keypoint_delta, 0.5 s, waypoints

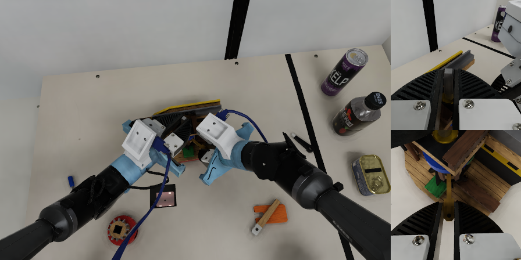R 29 637 215, -42 83 36, 64 -1 77, 12. L -30 561 254, 63 24 74, 76 0 -65, 12. Camera 710, 0 92 39, 100 0 0

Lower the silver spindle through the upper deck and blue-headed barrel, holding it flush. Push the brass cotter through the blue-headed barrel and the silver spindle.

R490500508507501510491501491 L500502500491497509509497494
